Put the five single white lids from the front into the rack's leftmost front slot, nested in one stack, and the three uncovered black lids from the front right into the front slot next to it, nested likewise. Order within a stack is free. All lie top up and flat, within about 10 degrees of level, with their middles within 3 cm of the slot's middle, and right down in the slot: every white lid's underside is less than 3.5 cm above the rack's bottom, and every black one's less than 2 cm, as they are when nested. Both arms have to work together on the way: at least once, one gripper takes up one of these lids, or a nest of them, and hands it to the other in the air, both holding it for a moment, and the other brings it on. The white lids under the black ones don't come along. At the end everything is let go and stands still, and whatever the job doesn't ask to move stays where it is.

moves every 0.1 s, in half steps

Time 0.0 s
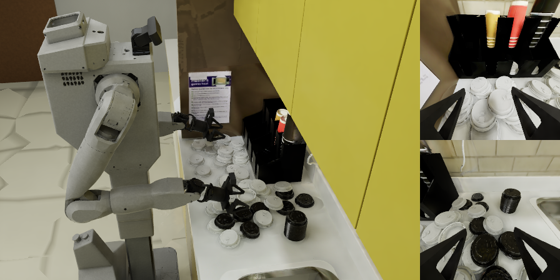C535 R536798576593535513514500401089e377787560 L517796696593535509510501400089e359786673

R491502521495488503500 L493488499510506503500
R481508539489478507500 L486472499522512505500
R471510556481464511500 L477452497536518506500
R464514561477460512500 L472442493542522508500
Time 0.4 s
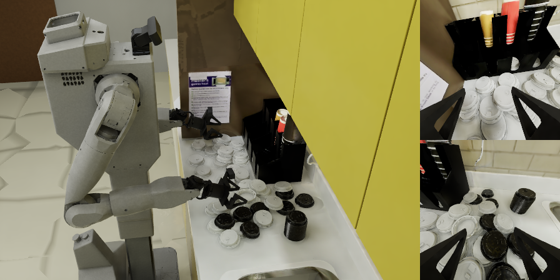C535 R533799584589539524527496404089e378787553 L514793696592537509504515401089e356784681

R462514567476456511500 L471440492544524509500
R465512566476456511500 L469440493547524509500
R466512568476456511500 L469440493547524509500
R471504564477456510500 L468440489547526512500
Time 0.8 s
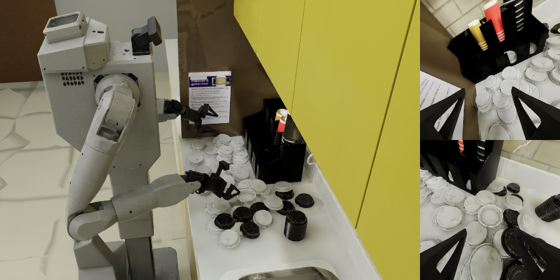C535 R523803601571554544560486421089e386784533 L507783695590543508486546412089e352778704

R473504566477456510500 L466438491550526512500e503448633
R474506564477456510500 L465434490552528511500e511440640
R475504562477456510500 L462432490554530513500e519430646
R480502561475458508500 L460430489557530512500e531420653
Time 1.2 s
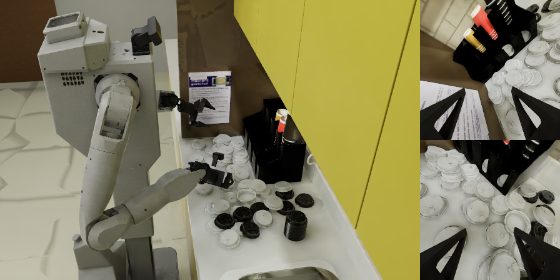C535 R514805617550567555583483447089e403783520 L502774694588547507471566430089e354769724

R482502560477458507500 L459426490558532514500e543408660
R479504565475456508500 L456424488563532515500e557394669
R475506570474452510500e641494490 L453420488566534514500e554404641
R471506577473448511500e654492503 L450416488567536515500e553412622
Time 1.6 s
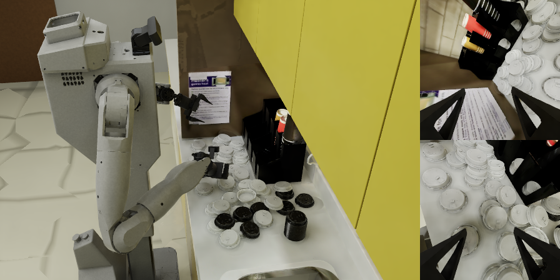C535 R509807627533575557593483468089e420782515 L498768694585551508459577451089e358760741

R469508586472444513500e671490517 L455418489564532513500e551422603
R467510592469440513500e680490537 L461426491554526510500e549432586
R461510600465436515500e686490559 L474444494537520504500e539450560
R456512609462430516500e701484579 L487458494523514500500
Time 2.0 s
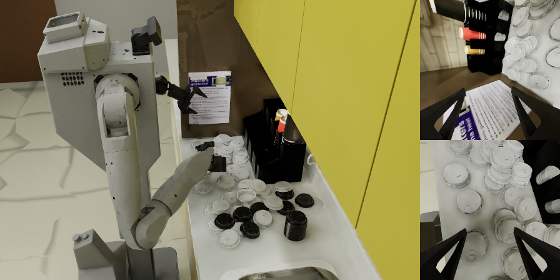C535 R502809638513583554599488495089e439782518 L490755692583554512447584489089e366748756

R457510611461428517500e701480595 L494482495509506502500
R456510616461426517500e701476610 L497494495e490532471
R464520602463434514500e671482609 L501492498e475552449
R470532589467440512500e640486607 L501492498e470558442
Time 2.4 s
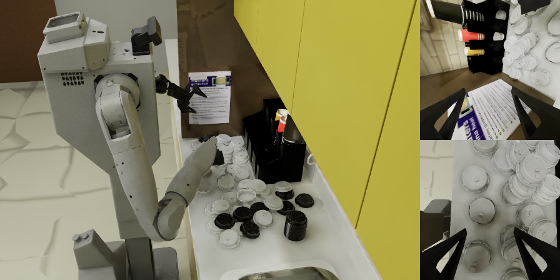C535 R497811648497588547599494516089e453781525 L490755692583555512445583494089e365749755

R482536567474454507500e595496589 L500494500
R494538546482470503500e550504569 L500494497
R509516528493490499500 L500494500e486532463
R508502506 L500496500e481536459
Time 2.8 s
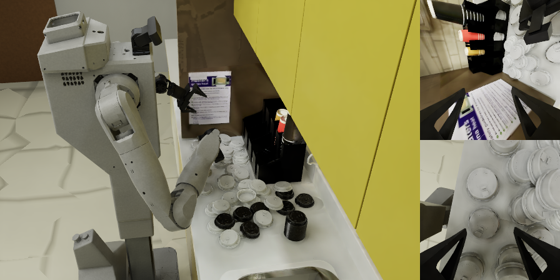C535 R495816657487593535593500536089e465782538 L490754692583555512446584493089e363753751

R502504494
R503502497
hold
hold
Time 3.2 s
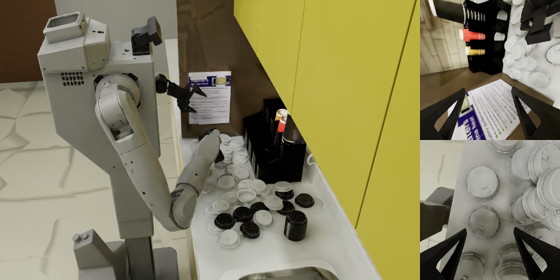C535 R495817657487593535593500536089e464782538 L490754692583555512446584492089e362755748

hold
hold
hold
hold
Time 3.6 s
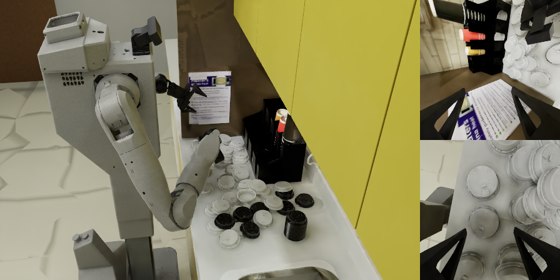C535 R495817657487593535593500536089e464782538 L490754692583555512446584492089e361756747

hold
R489512501
R479522504
R475526506
R477524507e456524513
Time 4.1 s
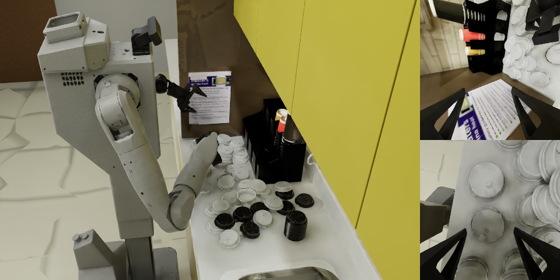C535 R493820656486593534593501536089e462783537 L490754692583555512446584492089e361756747

R488512506e456524516
R488510508
R485514506
R497514503
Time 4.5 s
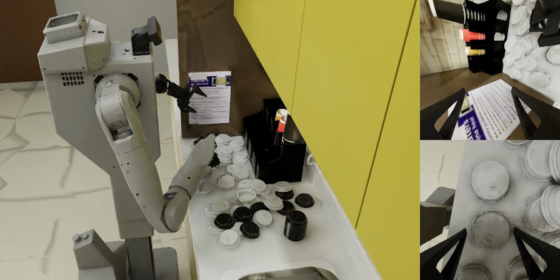C535 R491823657486593534593501536089e455786540 L490754692583555512446584492089e361756747

R500516503e467516512
R502514501e462518516
R489512507
R482508506502498504495
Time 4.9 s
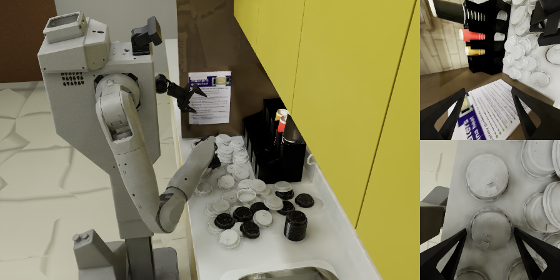C535 R491826657487593534594500535088e451788542 L490754692583555512446584492089e361756747

R496502502502500501495
R502500501501500498492
R502498501501500498492
R502498501501500498492
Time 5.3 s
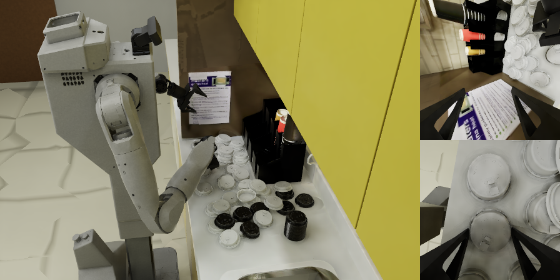C535 R491826657487593534594500535078e451788542 L490754692583555512446584492089e361756747

R500498503502500501492
R502498501500500500495
R500498500500500500495
R500498500500500500506
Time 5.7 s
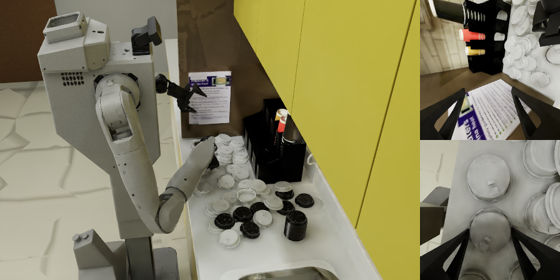C535 R491826657487593535594500535078e451788542 L490754692583555512446584492089e361756747

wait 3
R500484500
R502468501
R501446506
R505428509e523496513
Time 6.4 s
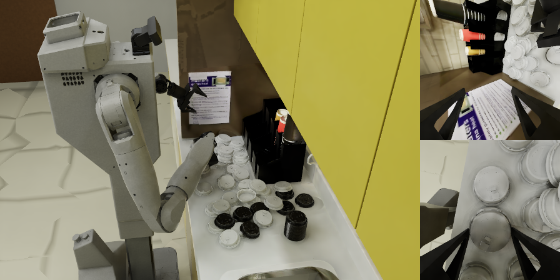C535 R490819658485593534593502536078e453788543 L490754692583555512446584492089e361756747

R507446513503482497500e532492518
R503472518501466498500
R500490526500456500500
R507490529501454498500
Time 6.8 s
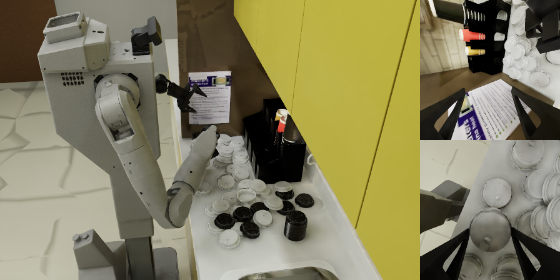C535 R489814661478593530582501557078e461785546 L490754692583555512446584492089e361756747

R509494530501456498500e575470525
R505498529501460498500e579464520
R510512536500476497500
R518522548500492497500
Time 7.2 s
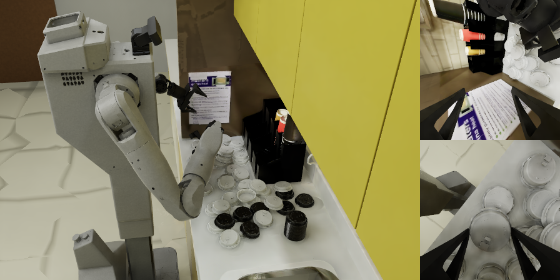C535 R491816667472593525568501573078e472781551 L490754692583555512446584492089e361756747

R507522549
R487522538e522490523
R493510518e523486506
R508502499
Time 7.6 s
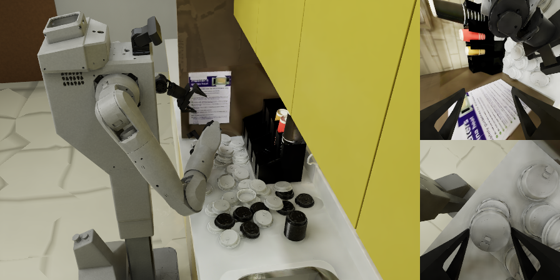C535 R486820674469592525565502576078e474781556 L490754692583555512446584492089e361756747

R524494496
R508500496
hold
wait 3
R486504512
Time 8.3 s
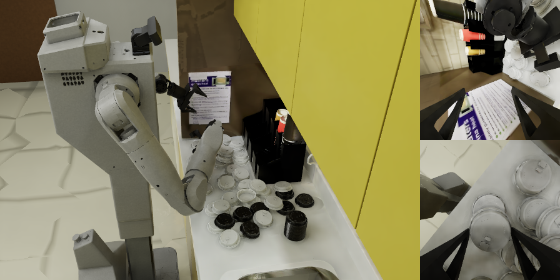C535 R489819673471592525567500574078e475780556 L490754692583555512446584492089e361756747

R474504523
R469504526
R480498522e515492510
R485504516e517490504
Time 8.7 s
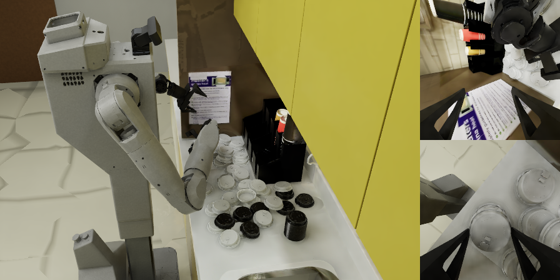C535 R483821677470592525567501575078e475781558 L490754692583555512446584492089e361756747

R491508508
R505506509
R498506509
R498508506
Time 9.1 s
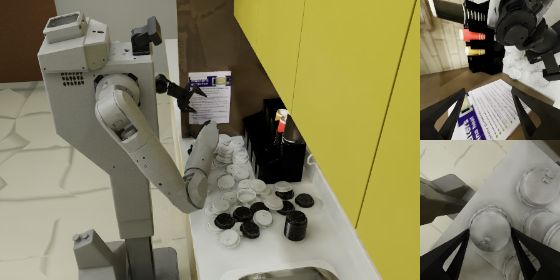C535 R484822677471593525567501574078e476780558 L490754692583555512446584492089e361756747

R498510506e507494501
R496514505e508494499
R497514500
R507502503501500498514
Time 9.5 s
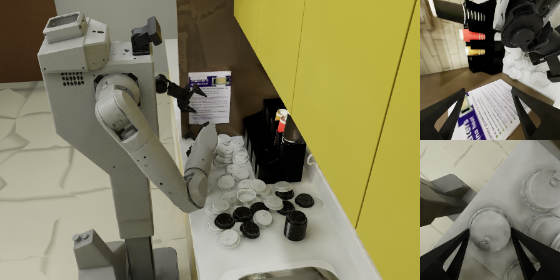C535 R482825678471592525567501575080e476780558 L490754692583555512446584492089e361756747

R506502502501500498512
R503500503501500498508
hold
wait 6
R502478501
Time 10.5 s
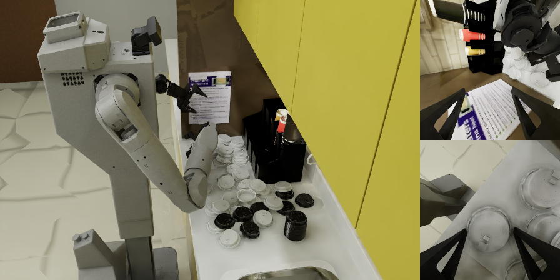C535 R482825678471592525567500574089e477779558 L490754692583555512446584492089e361756747

R500456500
R502438491
R508434483
R515454443498492499500
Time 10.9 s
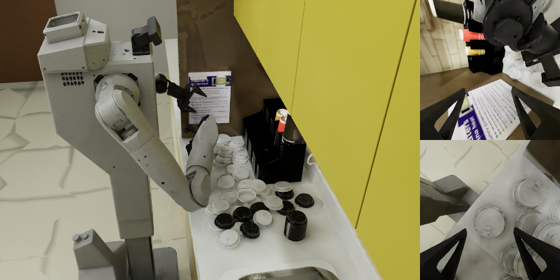C535 R483814676472592526566499576089e480776555 L490754692583555512446584492089e361756747

R519474410497484500500e534460417
R523490375497482500500e529450387
R536496360497482497500
R535494351498480499500
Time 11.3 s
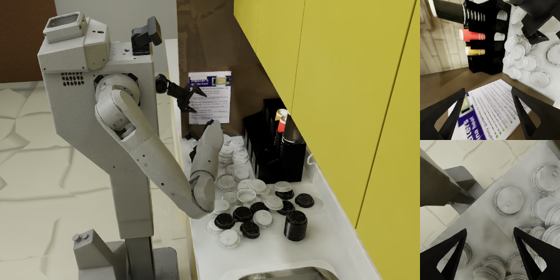C535 R487811656469593522555499583089e484768538 L490754692583555512446584492089e361756747

R526492349499478502500e500438369
R523494357497480500500e498434378
R527490365497480500500e495432388
R524504394498486499500e491446413
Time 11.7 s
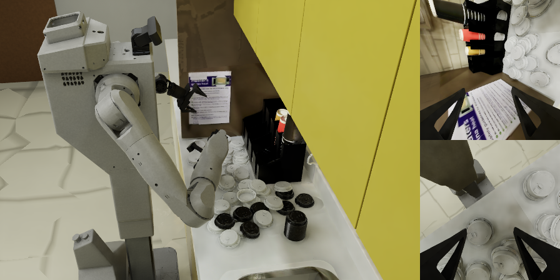C535 R491810632466592517544500590089e483759519 L490754692583555512446584492089e361756747

R517522421498492499500e488464439
R503532461
R496532492
R495520503
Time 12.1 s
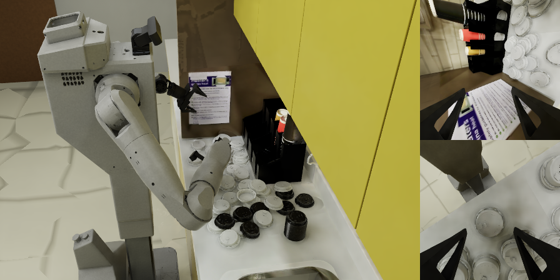C535 R493814625466593516542500591089e482755512 L490754692583555512446584492089e361756747

R493508502
R496502502
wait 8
R496516502
R495530503
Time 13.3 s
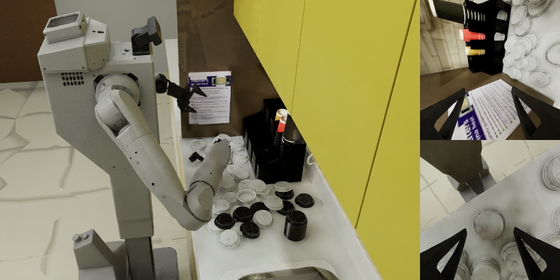C535 R492816625466593516541500591089e481756513 L490754692583555512446584492089e361756747

R492534504
R490530502
R497516503
R499512502
